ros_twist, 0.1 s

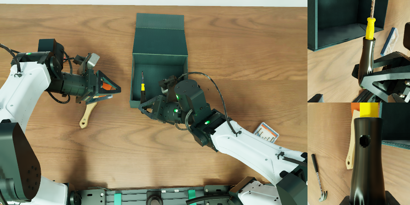R 269 28 122, 27 81 -52, 0 -54 -84, 19. L 306 122 166, 1 -83 -55, 4 -55 83, 47. Camera 63 29 785, 32 -4 -95, -3 -100 4

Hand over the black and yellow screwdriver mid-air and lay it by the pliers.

right_twist: {linear: {x: 0.001, y: 0.003, z: 0.004}, angular: {x: 0.00, y: 0.00, z: 0.00}}
right_gripper: {position: 0.000}
left_twist: {linear: {x: 0.000, y: 0.000, z: 0.000}, angular: {x: -0.02, y: 0.01, z: 0.00}}
left_gripper: {position: 0.046}
